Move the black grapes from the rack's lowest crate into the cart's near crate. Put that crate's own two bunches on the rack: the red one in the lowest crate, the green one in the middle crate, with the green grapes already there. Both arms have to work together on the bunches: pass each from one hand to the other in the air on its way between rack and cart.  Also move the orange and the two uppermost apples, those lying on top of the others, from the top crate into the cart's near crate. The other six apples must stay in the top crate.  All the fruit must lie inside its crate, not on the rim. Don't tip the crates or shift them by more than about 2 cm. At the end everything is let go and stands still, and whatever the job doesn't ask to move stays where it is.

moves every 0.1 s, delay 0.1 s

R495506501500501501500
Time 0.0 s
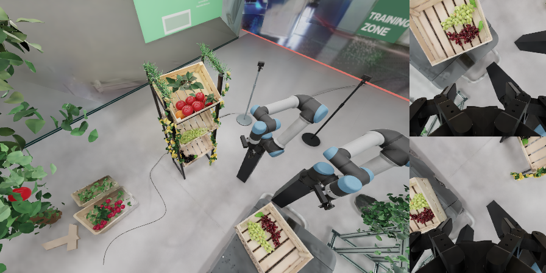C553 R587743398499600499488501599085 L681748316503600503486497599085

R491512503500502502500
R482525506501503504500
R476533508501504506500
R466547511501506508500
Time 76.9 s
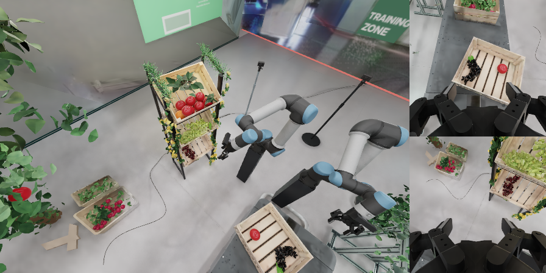C553 R531725390448585514538508592085 L698757277455582465424485563085

R470448555501515505500
R470448554501516505500
R470449554501516505500
R470450554501515505500
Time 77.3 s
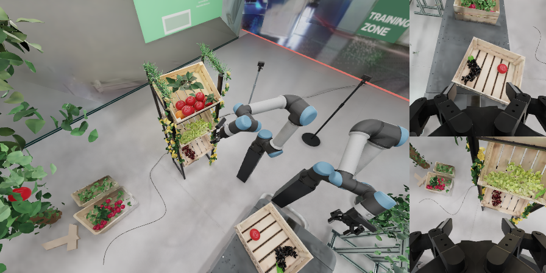C553 R519707409447581525554510584085 L698757277455582465424485563085

R469451555501514505500
R468452555501514505500
R463459553501512504500
R458465552501509503500
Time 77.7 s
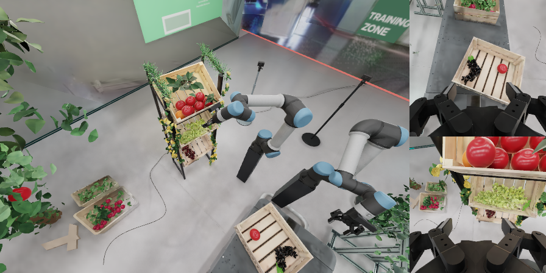C553 R507690429448578535567512573085 L698757277455582465424485563085

R454475547500505501500
R455482542
R461489533
R468492527
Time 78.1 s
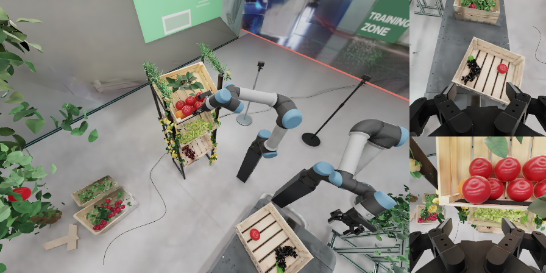C553 R491681445449577539572513568085 L698757277455582465424485563085

R478494518
R484496512
R493498505
R497499502
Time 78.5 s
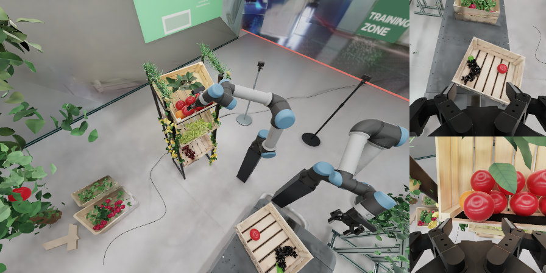C553 R483679452449577539572513568085 L698757277455582465424485563085

hold
hold
R498506502
R495511506
R490520512
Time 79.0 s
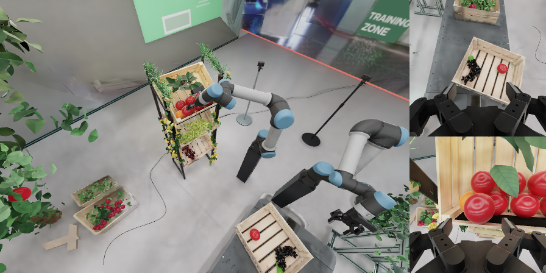C553 R482680453449577539572513568085 L698757277455582465424485563085

R487526516
R484530516
R484529514
R486524511
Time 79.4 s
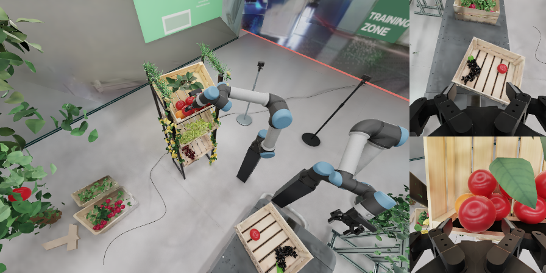C553 R477688458449576539572514568085 L698757277455582465424485563085

R489521509
R492515506
R494512504
R497507502
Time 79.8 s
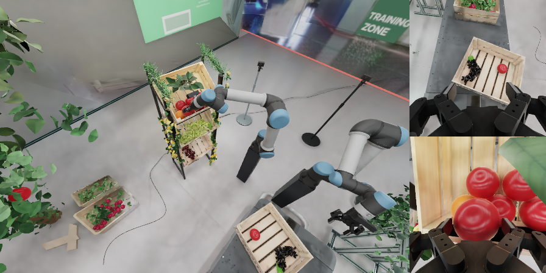C553 R473694461449576539572514568085 L698757277455582465424485563085

R498506501
R499504500500500500460
R499505500500500500460
R500502500500500500460
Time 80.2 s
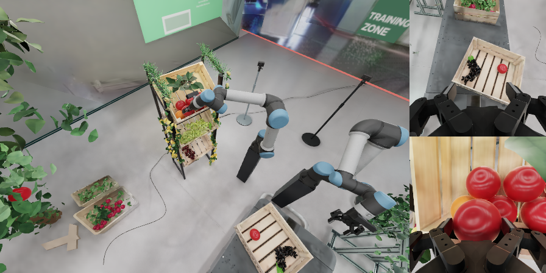C553 R473695462448576539572514568081 L698757277455582465424485563085

R501501499500500499460
R501501499500500499460
R501502499500500499460
R500502500
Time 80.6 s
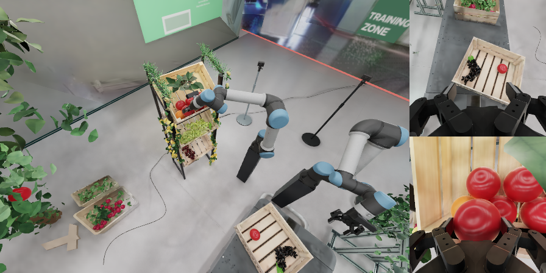C553 R473694461448576539572514568078 L698757277455582465424485563085

R501502500
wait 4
R501493499
R501485499
R502469498
R502459497
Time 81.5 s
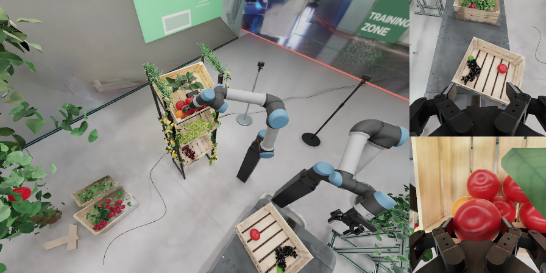C553 R473692461449577539572513568078 L698757277455582465424485563085

R511458485
R519464473
R533481455
R540491445
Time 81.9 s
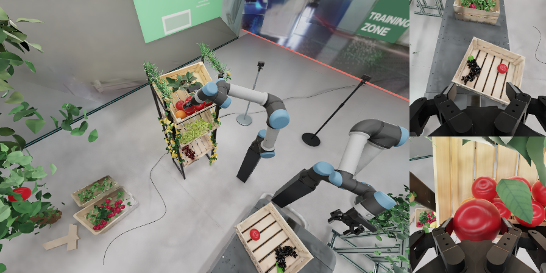C553 R478679455449577539572513568078 L698757277455582465424485563085

R546500437
R546499437
R547505439500499500490
R547511440500497500490
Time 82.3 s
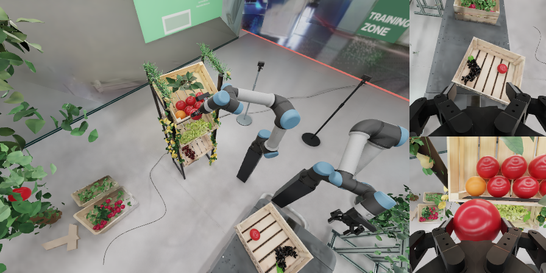C553 R493680434449577539572513568078 L698757277455582465424485563085

R546525445500493499490
R544533448500491499490
R543542453499488498490
R541545454499487498490
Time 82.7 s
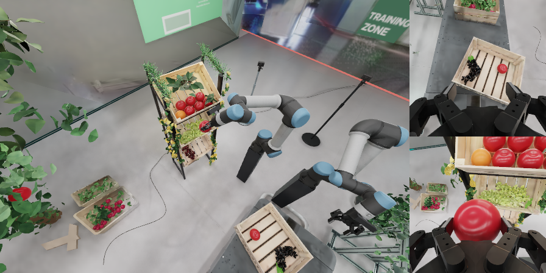C553 R509690414448578535566511574078 L698757277455582465424485563085

R541548457499486497490
R540548456500487497490
R540547456500487497490
R540548456499486498490
